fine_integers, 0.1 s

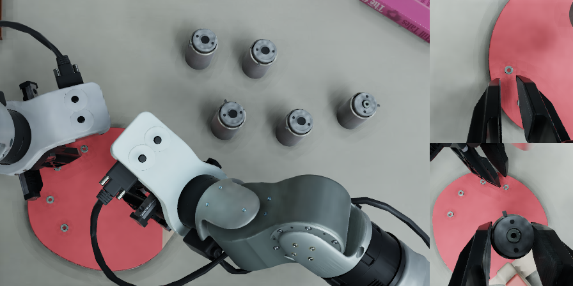R 280 -39 83, 43 49 -76, 76 -65 0, 32. L 321 21 32, 12 -48 -87, -97 -25 0, 13. Camera 147 -3 733, 24 -17 -96, -6 -98 16
28012,-3886,8261,-24602,-11263,-9110,3156,32056,2100,3203,21823,-16916,5804,1273

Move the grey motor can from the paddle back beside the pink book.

29580,-6305,10656,-25196,-10422,-9185,2820,32056,2100,3202,21817,-16909,5805,1298
